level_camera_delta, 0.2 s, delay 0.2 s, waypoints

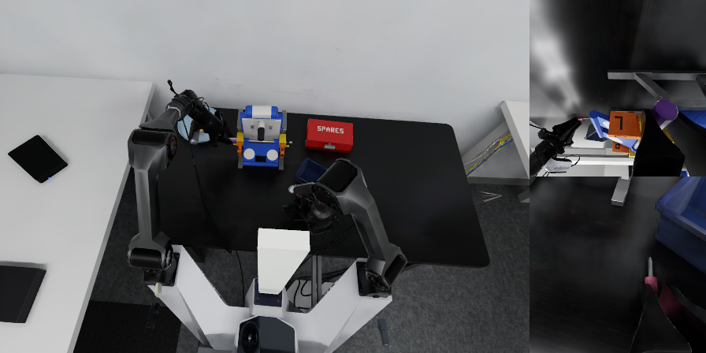R 140 969 417, -14 71 69, 98 1 18, 11. L -117 877 612, 53 85 -2, 4 0 100, 20. Camera 988, 2 89 46, 100 -2 0

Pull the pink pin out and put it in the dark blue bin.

R500503500502500500493 L500500500501500500488
